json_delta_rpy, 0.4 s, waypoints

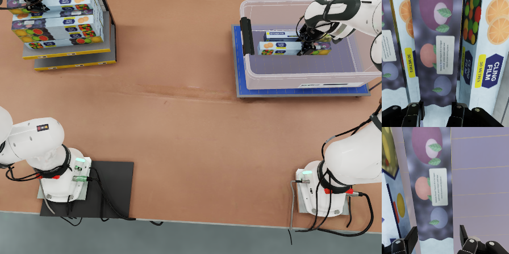R 589 -464 80, -1 20 -98, -100 -4 1, 65. L 604 629 274, 27 -21 -94, 96 16 24, 37. Camera -196 -1 1142, 33 1 -94, 5 -100 0

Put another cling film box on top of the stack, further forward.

{"right": {"position": {"x": 1.6, "y": 0.8, "z": -2.2}, "grip": 0.23}, "left": {"position": {"x": 2.1, "y": 1.0, "z": -3.0}, "rotation": {"roll": 0.1, "pitch": -0.5, "yaw": 0.0}, "grip": 0.62}}
